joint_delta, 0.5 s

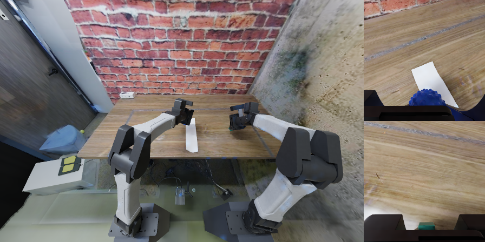R joints -11 109 80 -21 -13 -18, 467 -313 74, 65 10 -76, 20 -98 4, 23. L joints -24 118 93 -11 1 1, 512 16 110, 73 -35 -59, -44 -90 -1, 53. Camera 11 43 624, 70 -1 -72, -1 -100 -1

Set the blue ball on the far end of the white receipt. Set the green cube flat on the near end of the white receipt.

R606429407534524543489 L499587616482512507494
